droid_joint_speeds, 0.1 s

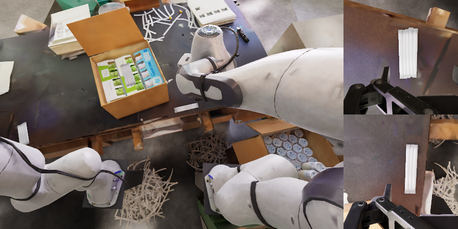R joints 34 -11 -13 -146 -3 134 -83, 406 -147 180, 0 0 -100, -96 -27 0, 88. L joints 33 13 41 -120 -10 130 49, 164 850 181, -1 0 -100, -49 87 1, 88. Camera 43 -70 825, 35 5 -94, 4 -100 -4

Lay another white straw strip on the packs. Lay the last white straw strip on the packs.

[0.00, 0.00, 0.00, 0.00, 0.00, 0.00, 0.00, 0.00, 0.00, -0.01, 0.00, 0.00, 0.01, 0.00, -0.01, 0.00]
